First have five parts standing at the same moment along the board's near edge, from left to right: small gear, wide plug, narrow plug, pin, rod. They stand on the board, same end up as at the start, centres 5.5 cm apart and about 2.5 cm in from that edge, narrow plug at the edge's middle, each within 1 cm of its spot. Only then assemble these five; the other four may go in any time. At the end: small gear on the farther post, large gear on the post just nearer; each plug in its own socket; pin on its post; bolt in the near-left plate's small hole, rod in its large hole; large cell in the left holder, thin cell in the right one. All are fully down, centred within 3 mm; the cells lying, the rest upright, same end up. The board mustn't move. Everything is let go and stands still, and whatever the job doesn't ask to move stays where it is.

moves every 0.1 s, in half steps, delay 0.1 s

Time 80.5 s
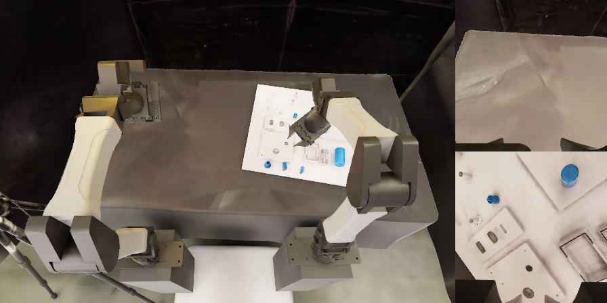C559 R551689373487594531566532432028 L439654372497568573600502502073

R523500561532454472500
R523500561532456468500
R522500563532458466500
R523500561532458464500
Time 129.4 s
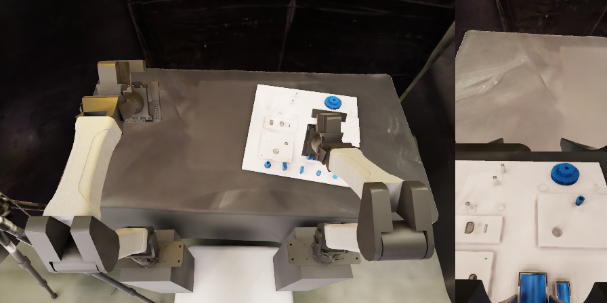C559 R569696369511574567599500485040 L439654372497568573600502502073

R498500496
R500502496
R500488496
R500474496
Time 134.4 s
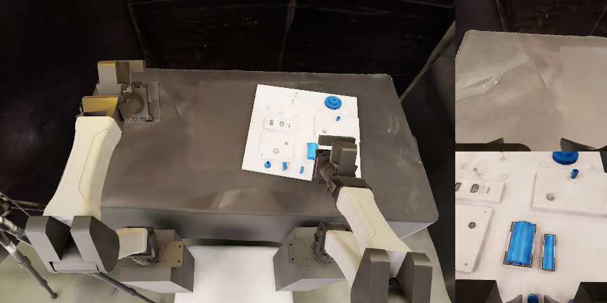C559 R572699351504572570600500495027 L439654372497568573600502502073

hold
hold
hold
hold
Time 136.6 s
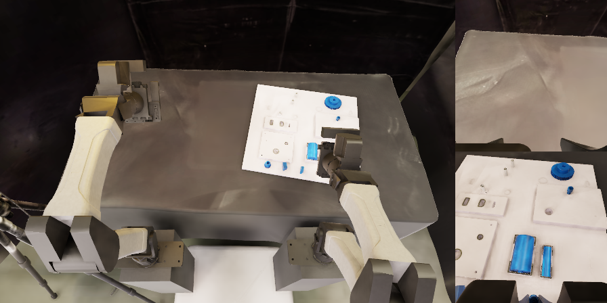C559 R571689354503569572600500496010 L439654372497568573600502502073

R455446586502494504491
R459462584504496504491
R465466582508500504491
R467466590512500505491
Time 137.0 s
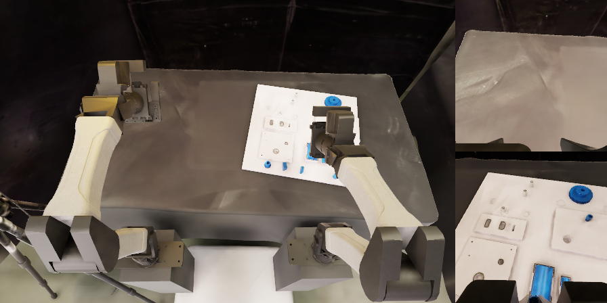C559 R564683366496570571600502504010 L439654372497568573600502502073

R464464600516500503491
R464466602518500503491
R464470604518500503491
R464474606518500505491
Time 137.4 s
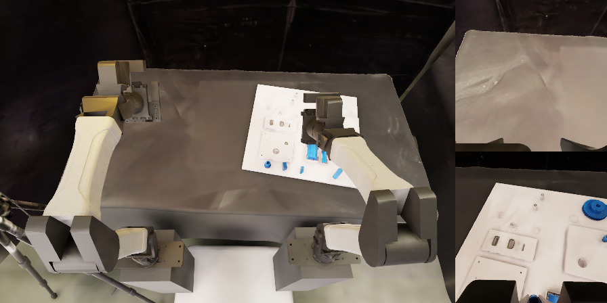C559 R559683377493569572600503507010 L439654372497568573600502502073

R464476606518500505491
R460480606518498505491
R458484606518498505491
R456486602518498505491
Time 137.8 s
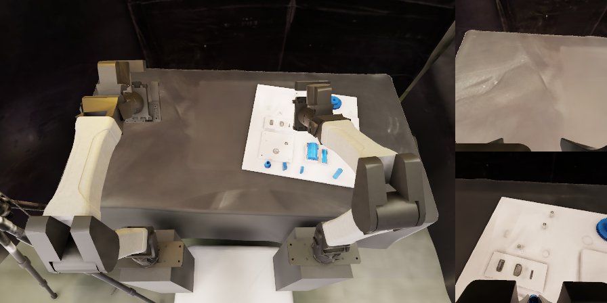C559 R554684390490567574599504509010 L439654372497568573600502502073

R458492598516498505491
R463494590514500505491
R467494582514502503491
R470492570512502503491
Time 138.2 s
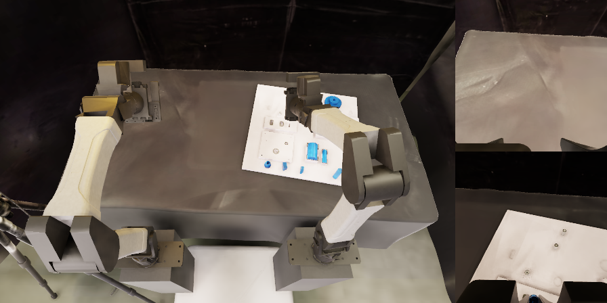C559 R548687403488564576599505512010 L439654372497568573600502502073

R475490557510502503491
R484496543510504503491
R490502531508504502491
R493508524506504502491
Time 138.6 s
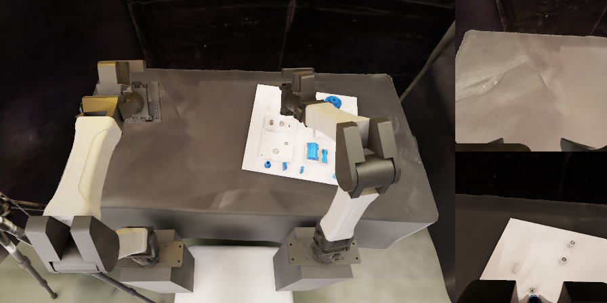C559 R546688408487562577599505513010 L439654372497568573600502502073

R493514520506504500491
R495518516
R495522512
R496528508
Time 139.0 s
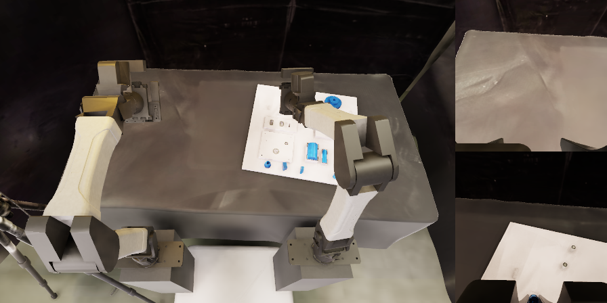C559 R546688410486560579599505513010 L439654372497568573600502502073

R496524508
R496518506
R496512506
R496510506
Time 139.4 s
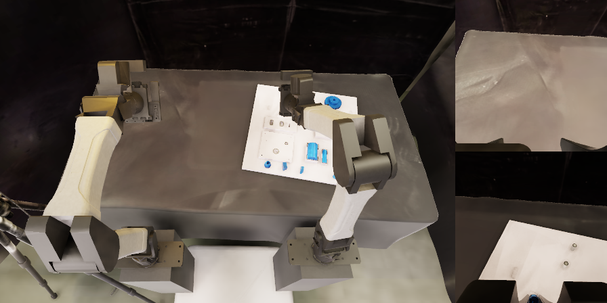C559 R546690410487560579599505513010 L439654372497568573600502502073

R496510506
R496510506
R496510504
R498508504
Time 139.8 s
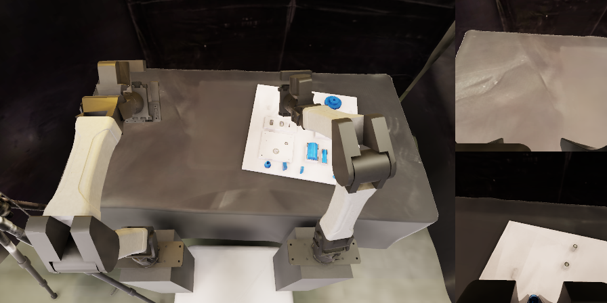C559 R545691410487560579599505512010 L439654372497568573600502502073

hold
R500496504
R500496502
R500496502
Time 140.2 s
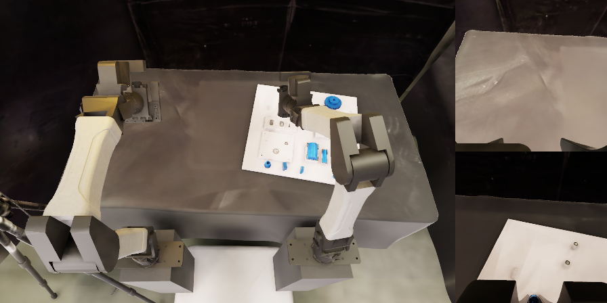C559 R545692410488560579599505511010 L439654372497568573600502502073

R500496502
R498496502
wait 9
R500504500498500500491
R500510498
R500518496494500500491
R500524494494500500491
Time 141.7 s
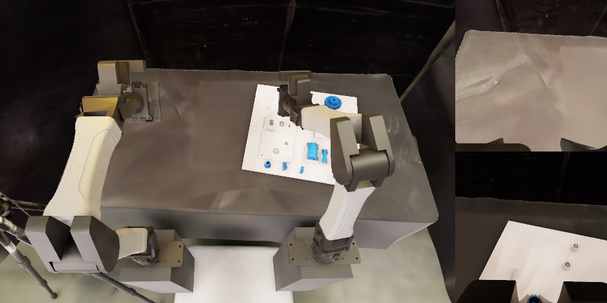C559 R545692411488560579599505511010 L439654372497568573600502502073

R500524494494500500491
R500520494
R500518494
R500518494494500500491
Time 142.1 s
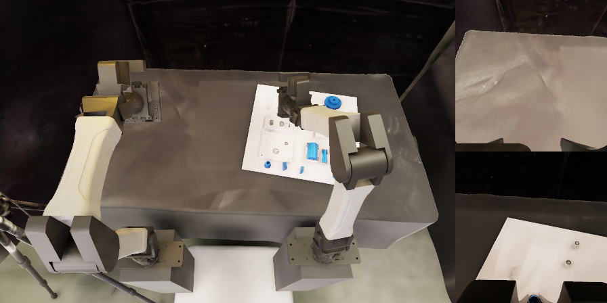C559 R545693411488561578599505511010 L439654372497568573600502502073

R500520494
R500522494
R502520494
R500520494494500500491
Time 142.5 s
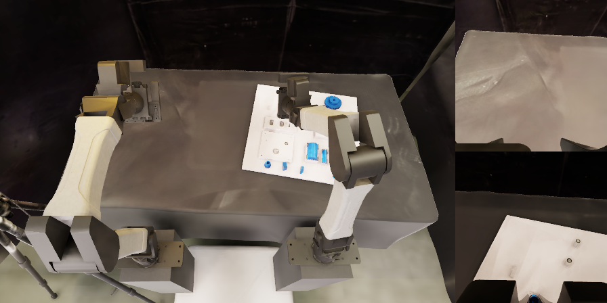C559 R545695410488562578599505511010 L439654372497568573600502502073

R500520494
R500520494
R502522494
R502522492494500500491
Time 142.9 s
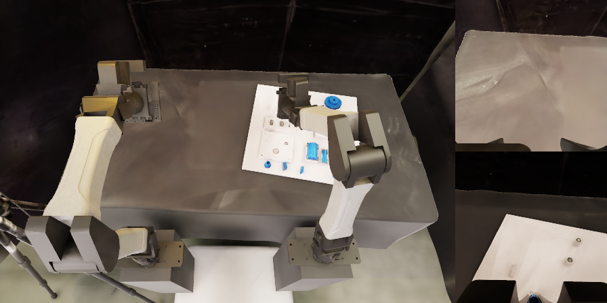C559 R545695411488562578599505511010 L439654372497568573600502502073

R502522492494500500491
R503520490494500500491
R503520490494500500491
R503520490494500500491
R503522490492500498491
R503520490494500498491
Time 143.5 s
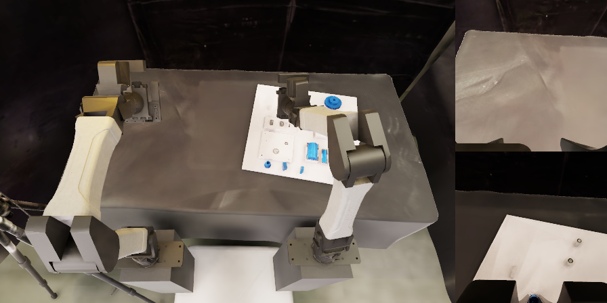C559 R545696411488562578599505511010 L439654372497568573600502502073

R503520490492500498491
R505514490494500498491
R505514488494500498491
R505512490494500498491
R505512488494500498491
R505512488494500498491
R505512490494500500491
R505512490
R500500500500500500491
R500500500
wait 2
R502500500500500500517
R502500500500500500517
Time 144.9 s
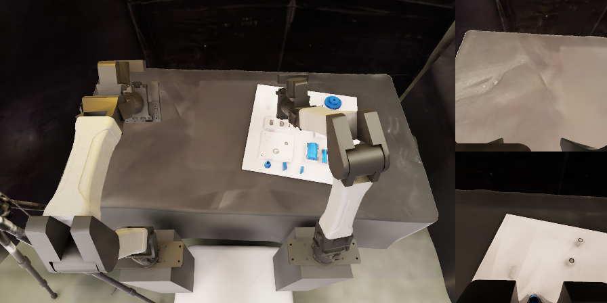C559 R545696411488562578599505511010 L439654372497568573600502502073

R500500500500500500516
R498490508
R497478516510500503500
R497474520512500503500
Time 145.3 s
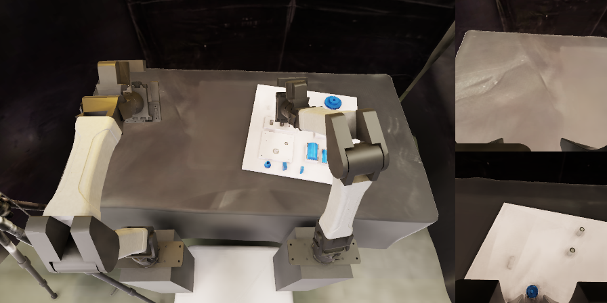C559 R545700408489566574599505511025 L439654372497568573600502502073

R497474518512500503500
R495474518512500503500
R497464516510500503500
R497454512508500502500
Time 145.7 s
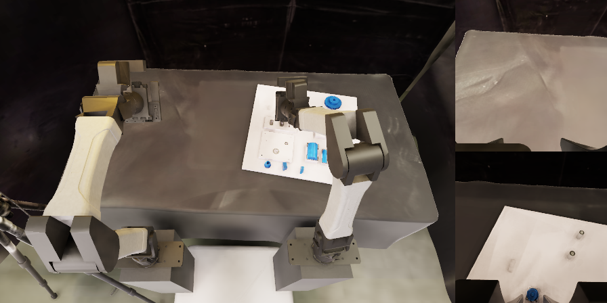C559 R545699409489565575599505511025 L439654372497568573600502502073

R500442508506500502500
R498426508506500502500
R498416508506500500500
R498414506
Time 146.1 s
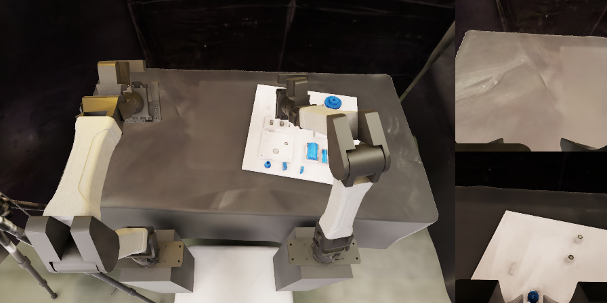C559 R545695410488564576599505511025 L439654372497568573600502502073

R528428504500506500523
R560444501494510498523
R560462497492510498513
R576476498492512498500
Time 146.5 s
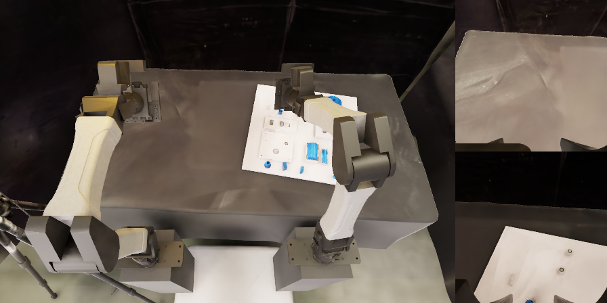C559 R549687413491562578600505508050 L439654372497568573600502502073

R576484496492512498500
R580486501492512498500
R588486507492514498500
R588492511492514498500
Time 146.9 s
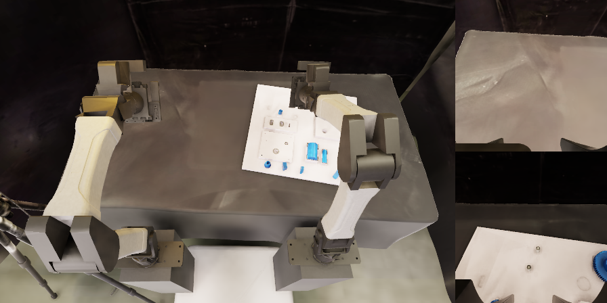C559 R562686413499565576600503499048 L439654372497568573600502502073

R584506511490514499500
R582524509486512499500
R580538507484512499500
R574536504484512499500
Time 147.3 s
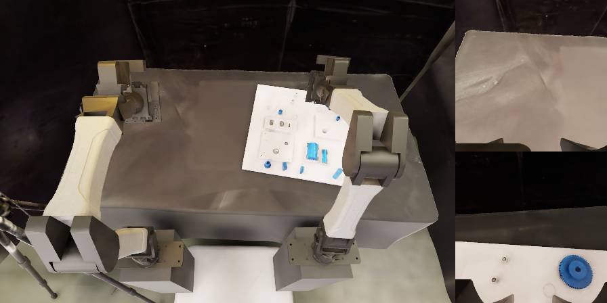C559 R576685416507566575599502489048 L439654372497568573600502502073

R552526503488508501500
R542518506490504501500
R536516508492502502500
R533516510492502502500
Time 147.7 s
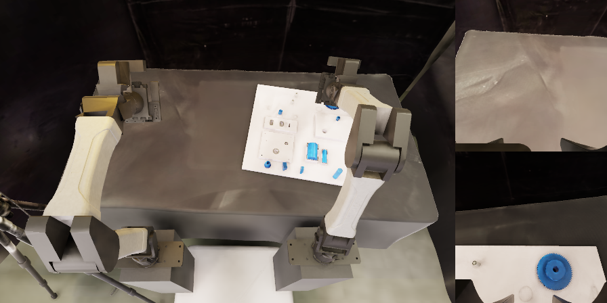C559 R586689417512569572599500484048 L439654372497568573600502502073

R532520506492502502500
R524520503492502502500
R518516503494500502500
R516514505494500502500
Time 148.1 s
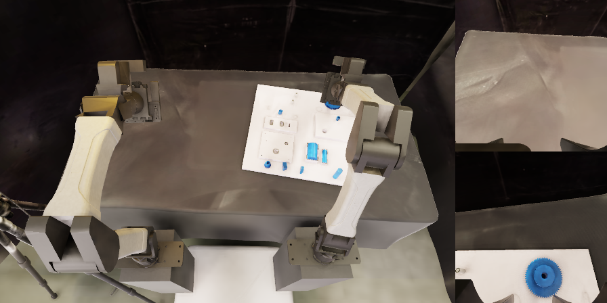C559 R590691419514569571598500482048 L439654372497568573600502502073

R518512505494500502500
R520510505
R518512503494500502500
R512510501494500502500
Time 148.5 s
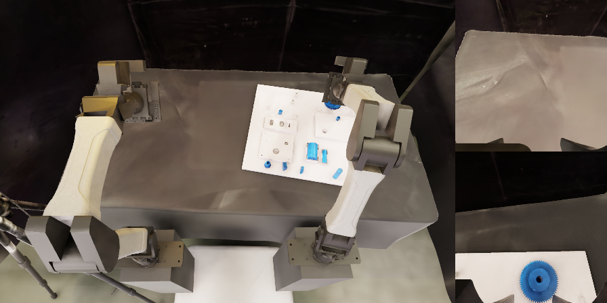C559 R593692420514569570598499481048 L439654372497568573600502502073

R506510498494500504500
R502508498494500504500
R502508498494500504500
R502508498494500504500
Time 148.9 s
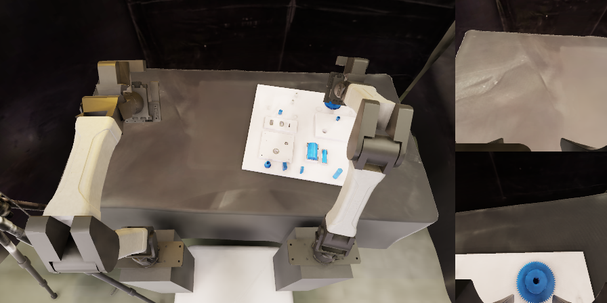C559 R594692420515570570598499481048 L439654372497568573600502502073

R502508498
R502508496
R500506494
R500504496
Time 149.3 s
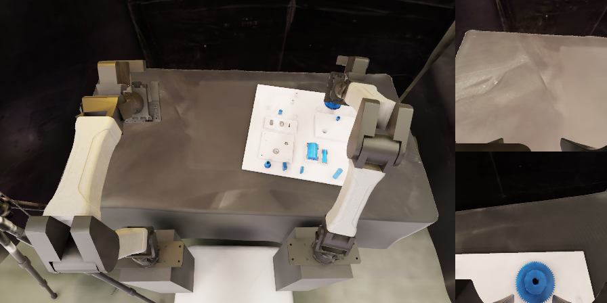C559 R594693420514572568598500481048 L439654372497568573600502502073

hold
hold
hold
hold
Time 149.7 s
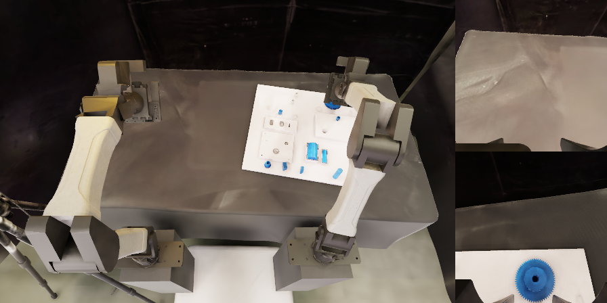C559 R594693420513572568598500481048 L439654372497568573600502502073

R507498516
R510498529504500498500
R514500535
R511502525
R507506516
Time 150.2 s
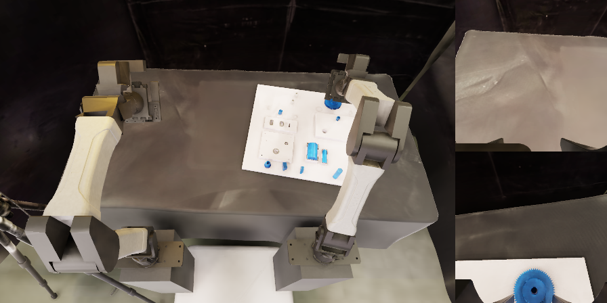C559 R596693424514571569598500480048 L439654372497568573600502502073

R505508512
R504510508
R504514506
R502516502
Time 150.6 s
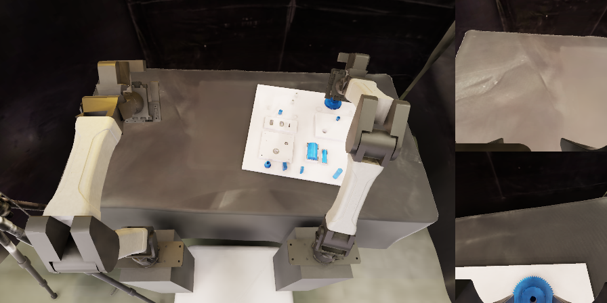C559 R596695426514571569598500480048 L439654372497568573600502502073

R502516504
R502514504
R502512504
R502508504
